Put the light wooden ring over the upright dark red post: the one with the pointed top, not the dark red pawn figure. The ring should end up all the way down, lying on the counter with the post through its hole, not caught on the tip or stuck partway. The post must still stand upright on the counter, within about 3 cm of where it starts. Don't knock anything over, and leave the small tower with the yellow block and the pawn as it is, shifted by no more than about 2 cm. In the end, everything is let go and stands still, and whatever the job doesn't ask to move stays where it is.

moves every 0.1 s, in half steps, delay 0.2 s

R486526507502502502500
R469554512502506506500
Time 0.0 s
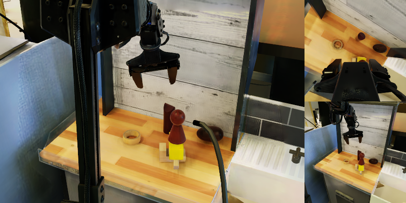C532 R501601424510594534401514491056

R471548508500504506500
R466562502495502508500
R461570508501506510500
R464566502499504508500
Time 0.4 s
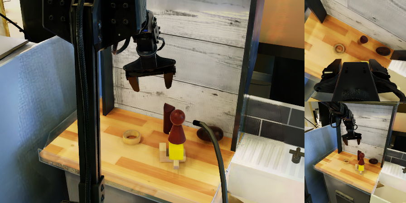C532 R498606427510592537401512495056

R464570500497504508500
R464578504499506510500
R470568498497504508500
R476568494496504506500
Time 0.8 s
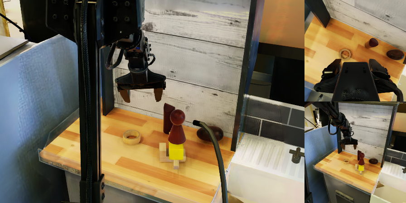C532 R492618430506591541400506500056

R480562499498504506500
R480560497496504506500
R482554495496504506500
R486538493
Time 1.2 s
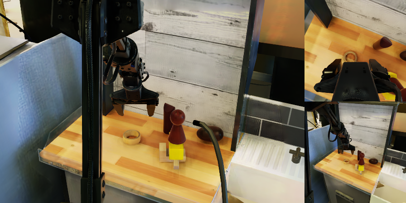C532 R489626432504590543400503502056

R491534491
R492532495498500502500
R492532497
R492530495
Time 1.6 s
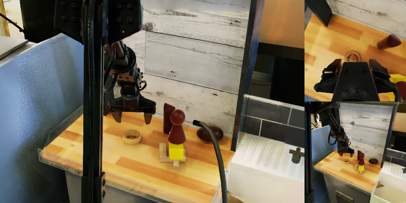C532 R488630433503590544400501505056

R494530498498500500500
R494530498
R492526497
R492522495
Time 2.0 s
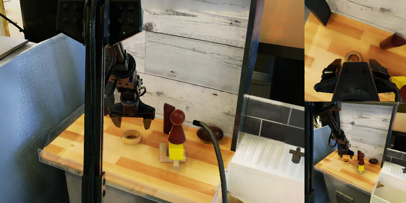C532 R488635433503590543400501505056

R494516496
R494512496
R494510496
R496510496
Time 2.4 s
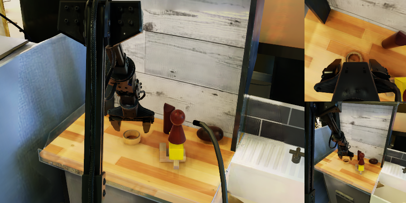C532 R487636433503590542400501504056

R496510496
R496510496
R496506496
R498504496
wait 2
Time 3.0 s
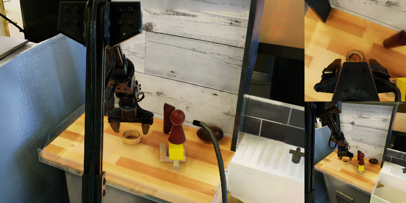C532 R487637432502591542400501504056

hold
R500510502
R500518502
R500518498498498498500
R500516500
R498514502
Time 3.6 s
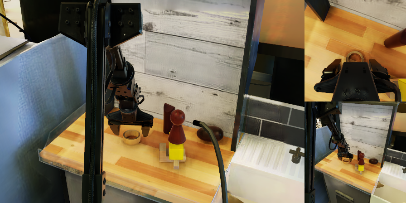C532 R487639432503591542400501504056

R500514502
R500512502
R498512504502502502492
R498512504502504504492
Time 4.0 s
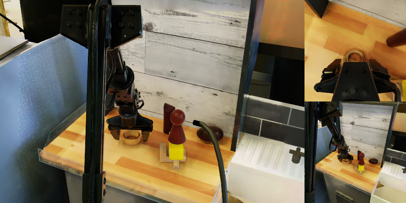C532 R487642432503591541400502504056

R498508502500502502480
R500502502500500500484
R502500502500500500491
R500500502500500500494
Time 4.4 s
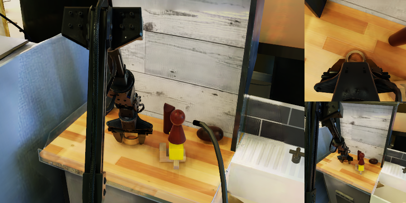C532 R487644433502591542400500506040

R500498502500500500494
R500500500500500500494
R500500502500500500504
hold
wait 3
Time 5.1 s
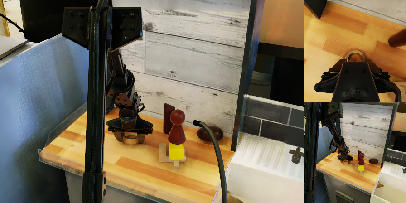C532 R487644433502591542400500505040

R508466501500498498500
R516434501
R526406508
R529396514504498498500
R549402521
R562412526506500500500
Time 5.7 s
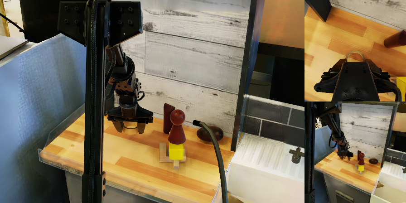C532 R488632433501592539400500503040

R571442525
R569470520504504500500
R559488514
R548496509
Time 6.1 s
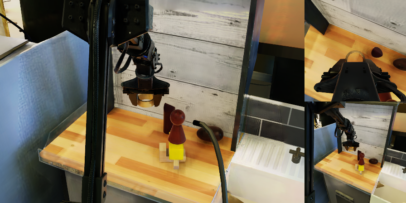C532 R499619439501590543400502500040

R532502502
R526508502
R522512501
R522514499
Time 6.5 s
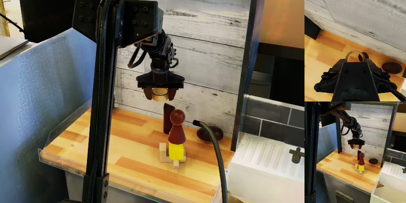C532 R504619440502590543400502501040

R518512499
R520508501498502500500
R520508503
R518510501
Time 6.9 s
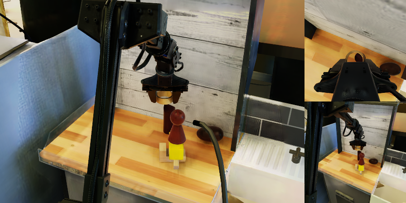C532 R506621441502591542400502501040

R514508497
R510504497
R508500499
R506498498
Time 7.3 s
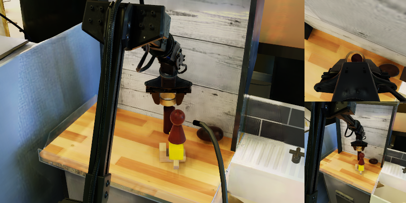C532 R508623441502591541400502501040

R506498498
R506500498
R504500498
hold
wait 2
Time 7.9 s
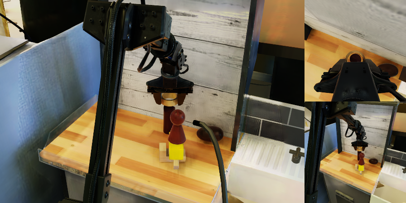C532 R508623441502591541400501501040

R502502504502500500500
R504504506504500500500
R504512502
R502520496498500500500
R500522496
R500524498
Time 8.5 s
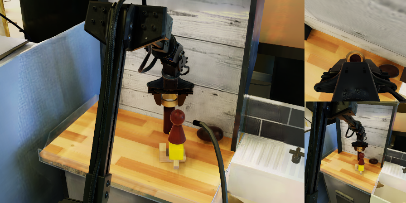C532 R509624441501591542400501501040

R500528498
R500538496
R500546494
R500546494
